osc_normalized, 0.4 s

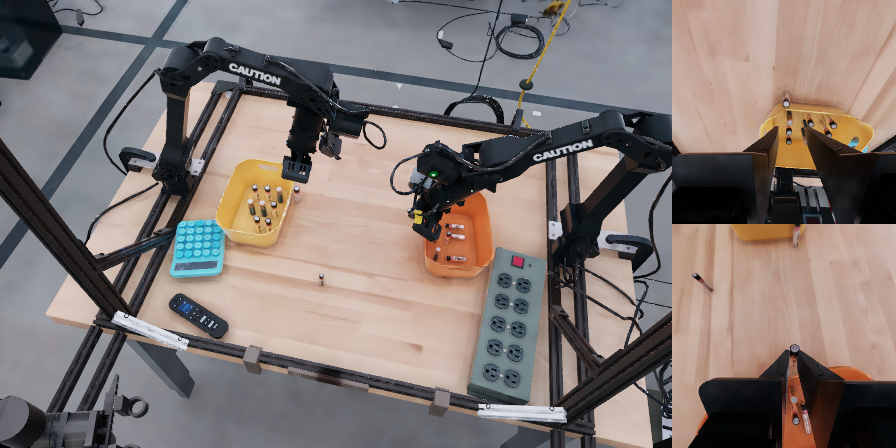R -13 -110 96, 7 51 -86, 99 -13 1, 9. L 27 163 134, -1 22 -98, -100 -10 -1, 30. Camera -666 -84 993, 54 12 -83, 22 -98 0

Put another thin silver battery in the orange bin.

[-0.054, -0.555, 0.054, -0.244, 0.005, 0.322, 1.00, 0.024, -0.026, -0.245, 0.060, 0.018, 0.017, 0.26]
